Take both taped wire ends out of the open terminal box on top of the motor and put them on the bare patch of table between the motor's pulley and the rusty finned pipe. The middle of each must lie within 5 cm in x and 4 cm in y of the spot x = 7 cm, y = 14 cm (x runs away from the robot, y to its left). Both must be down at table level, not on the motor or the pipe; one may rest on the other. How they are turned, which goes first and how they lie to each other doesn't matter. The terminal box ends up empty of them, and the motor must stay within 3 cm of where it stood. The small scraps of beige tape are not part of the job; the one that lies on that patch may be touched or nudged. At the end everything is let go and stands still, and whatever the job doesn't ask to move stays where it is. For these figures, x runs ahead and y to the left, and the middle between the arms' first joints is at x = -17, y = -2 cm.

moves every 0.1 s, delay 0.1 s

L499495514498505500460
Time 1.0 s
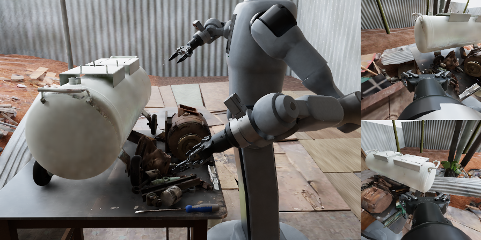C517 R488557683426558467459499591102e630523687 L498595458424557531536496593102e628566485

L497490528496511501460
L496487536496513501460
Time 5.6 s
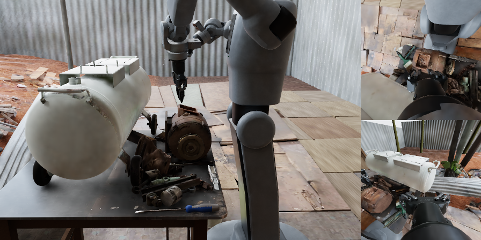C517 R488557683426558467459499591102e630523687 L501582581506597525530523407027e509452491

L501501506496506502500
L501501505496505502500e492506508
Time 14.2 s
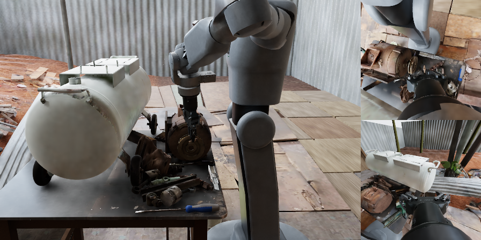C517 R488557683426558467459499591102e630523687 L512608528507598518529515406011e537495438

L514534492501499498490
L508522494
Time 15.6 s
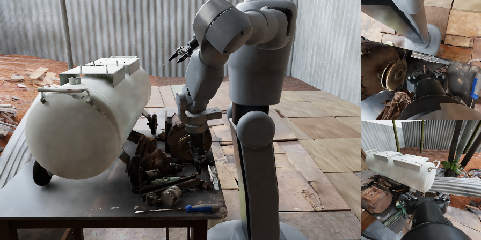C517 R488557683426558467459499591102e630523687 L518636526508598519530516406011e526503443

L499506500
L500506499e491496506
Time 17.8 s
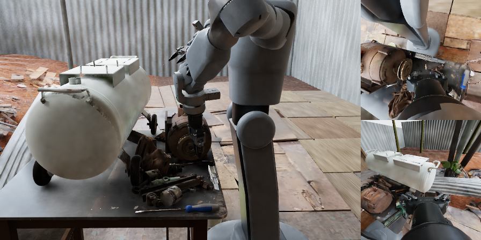C517 R488557683426558467459499591102e630523687 L517614526511597520531515406024e536492439

L485447512502501499500e511485498
L485448516
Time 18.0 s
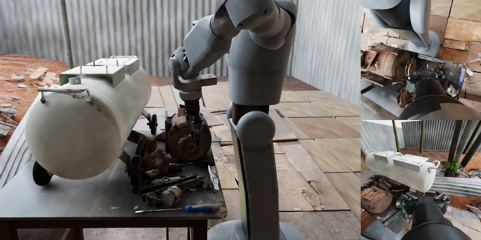C517 R488557683426558467459499591102e630523687 L515602529513597521531516406024e538488439

L482454524501501500500
L482460533501501499500
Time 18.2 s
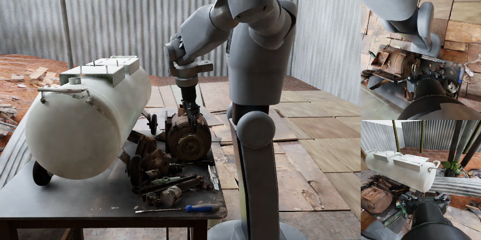C517 R488557683426558467459499591102e630523687 L512592534514596522530517406024e536484442

L484475534
L485488533500501500500
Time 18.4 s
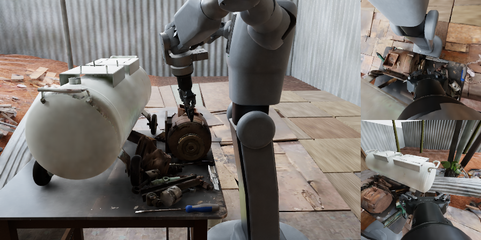C517 R488557683426558467459499591102e630523687 L509586541515596522530517406024e529479447

L490493533
L493496520
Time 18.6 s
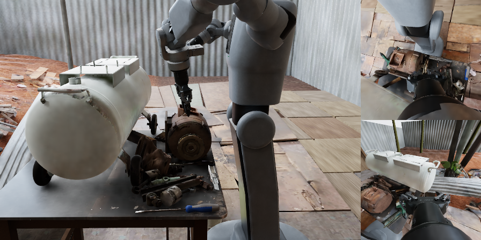C517 R488557683426558467459499591102e630523687 L507585546516596523529517406024e525477451

L495498522501500499500
L497500531
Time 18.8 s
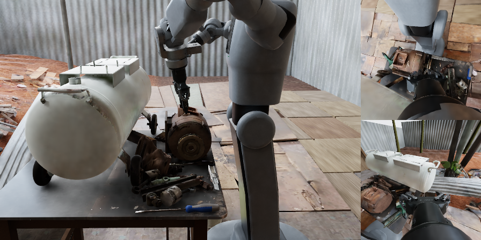C517 R488557683426558467459499591102e630523687 L506585551517596523530517406024e519475456

L495500533501500498500
L497501522
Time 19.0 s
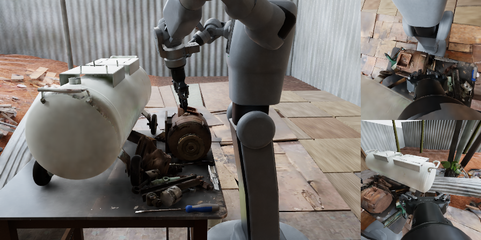C517 R488557683426558467459499591102e630523687 L506585557518596524529518406024e515474460

L496502518
L499502519
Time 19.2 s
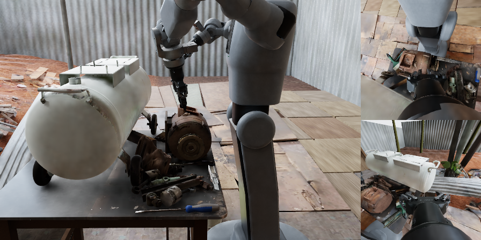C517 R488557683426558467459499591102e630523687 L505585562518595524530518406024e511474465

L500502518
L500502514500501499500e489506510
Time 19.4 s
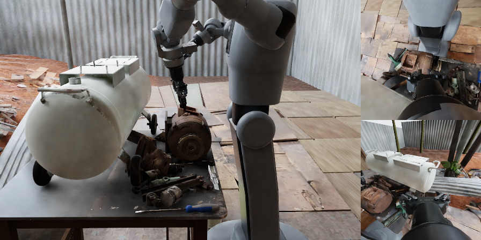C517 R488557683426558467459499591102e630523687 L505585566518595524530518406024e508474468

L500502511e491506508
L500502509
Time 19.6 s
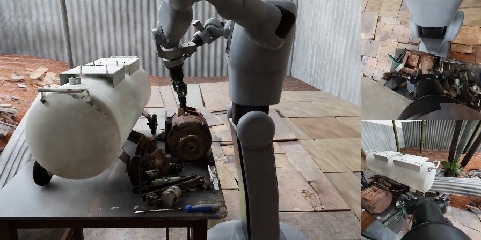C517 R488557683426558467459499591102e630523687 L504586568519595524529518406024e506475470

L500501507
L500501507
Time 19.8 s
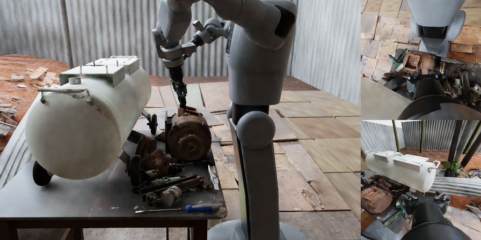C517 R488557683426558467459499591102e630523687 L504586569519595524529517406024e506475471

L500501506
L501501506
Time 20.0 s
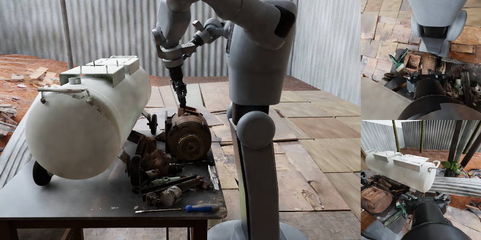C517 R488557683426558467459499591102e630523687 L504586570519595524529517406024e505475472

L501500506
L501500506501500499500
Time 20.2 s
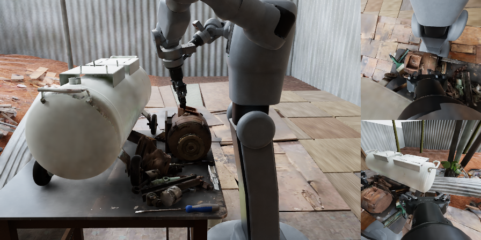C517 R488557683426558467459499591102e630523687 L505586571519595524529517406024e504476473

L500500504
hold
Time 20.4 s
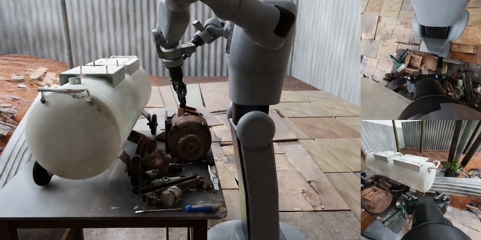C517 R488557683426558467459499591102e630523687 L504587572520595524529518406024e504476473

hold
hold
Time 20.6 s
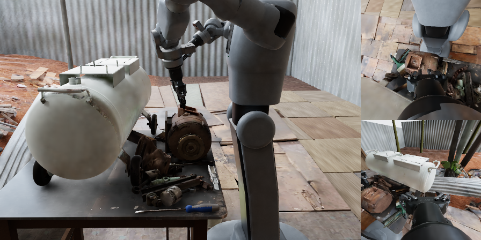C517 R488557683426558467459499591102e630523687 L504586572520595524529518406024e504476473

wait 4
L502507502499500500500
L503513503
L503514503498500500500
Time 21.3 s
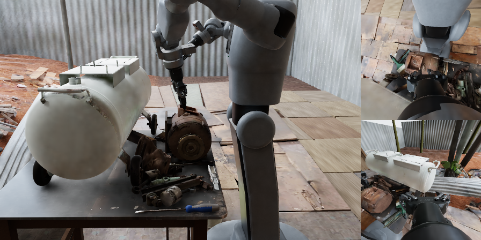C517 R488557683426558467459499591102e630523687 L505589573520595524529518406024e502477475

L502511501
L501509502
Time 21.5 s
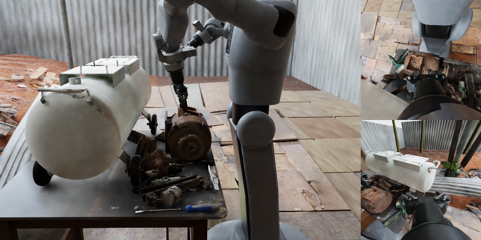C517 R488557683426558467459499591102e630523687 L506591574520595523529517406024e501478477

L501508500499499500500
L501506500
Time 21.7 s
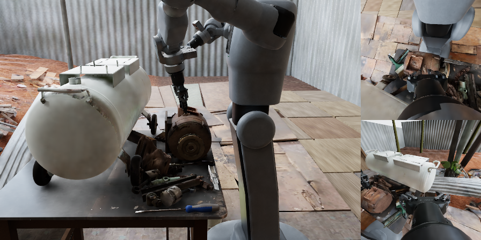C517 R488557683426558467459499591102e630523687 L506592574520595523529516406024e500478477

L501505500
L500506501499500500500
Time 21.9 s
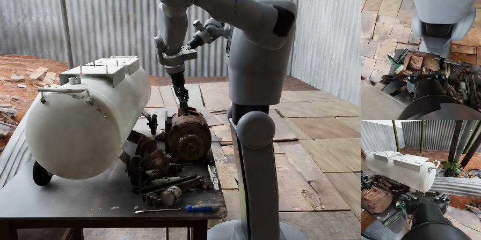C517 R488557683426558467459499591102e630523687 L507593575520595523529516406024e500479478

L500506501
L500505500
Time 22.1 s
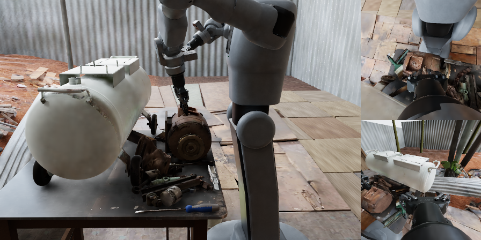C517 R488557683426558467459499591102e630523687 L507594575521595522529515406024e499479479

L500503499
L500502499
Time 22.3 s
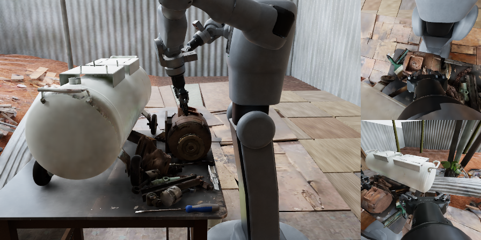C517 R488557683426558467459499591102e630523687 L507595575521595522529515406024e499479479

hold
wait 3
L500501499499500500476
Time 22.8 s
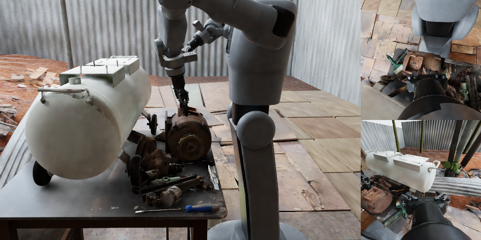C517 R488557683426558467459499591102e630523687 L507595575520595522529515406024e499479479

L500503499499500500476
L500502500500500500486
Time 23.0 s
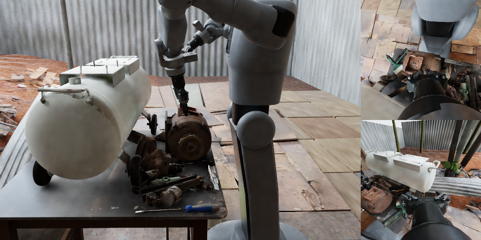C517 R488557683426558467459499591102e630523687 L507595575520596521529515406015e498479480

L500502499500500500488
L496484496502500500488
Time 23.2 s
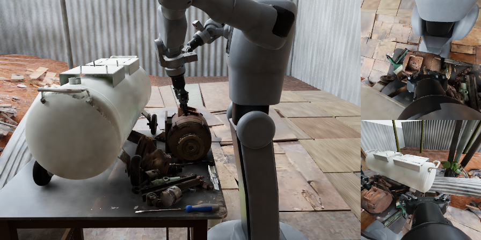C517 R488557683426558467459499591102e630523687 L507595575520596521529515406014e499479479

L493466492504500500488
L493473495
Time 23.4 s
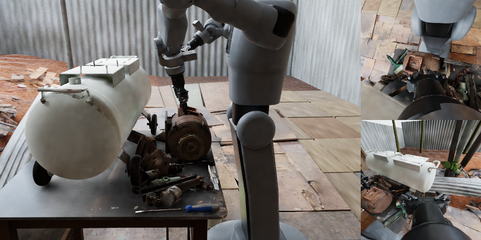C517 R488557683426558467459499591102e630523687 L505589573520595524530517406014e501478476

L498491499
L502499500
